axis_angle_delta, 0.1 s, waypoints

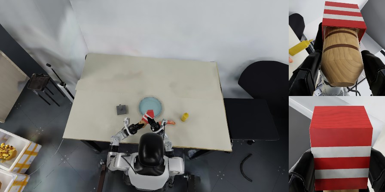R 285 18 182, 64 63 45, 58 -2 -81, 53. L 252 53 155, 42 -82 40, -56 12 82, 48. Camera -95 42 1193, 47 1 -88, 7 -100 2

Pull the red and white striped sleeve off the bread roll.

right position: 0.0 0.1 0.0; rotation: 0.21 0.60 0.77 0.3; gripper: 4.6
left position: 0.0 0.0 0.0; rotation: 0.40 0.64 -0.66 0.2; gripper: 4.6
